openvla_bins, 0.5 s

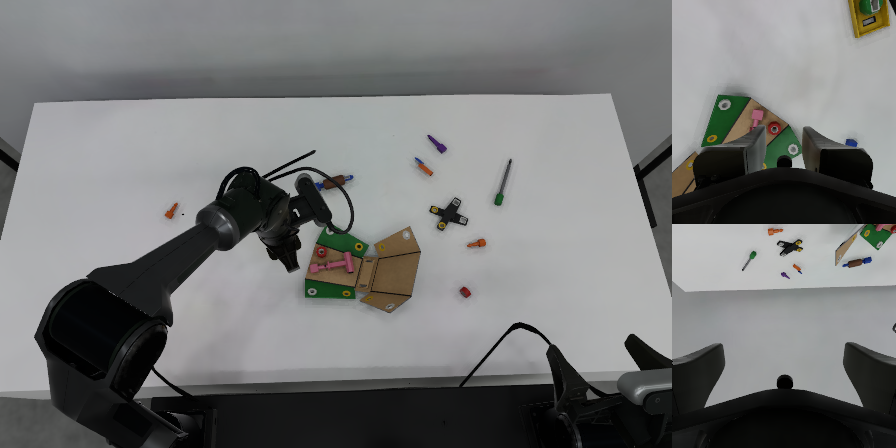R 326 160 605, -15 -62 77, -99 10 -11, 99. L -93 27 844, 3 25 97, -41 -88 24, 30. Camera 954, -2 -38 -93

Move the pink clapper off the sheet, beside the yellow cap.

128 128 128 128 128 128 255 147 145 165 113 128 154 78
